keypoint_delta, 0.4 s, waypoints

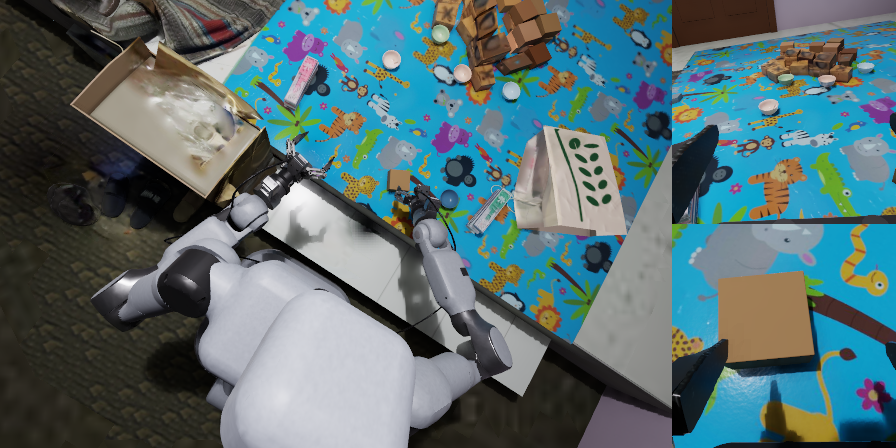R 422 1163 244, 10 79 61, 99 0 -16, 100. L 62 906 319, 65 22 72, 74 4 -67, 100. Camera 1253, 11 99 9, 99 -11 0

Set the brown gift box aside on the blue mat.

R476502507484500493495500510
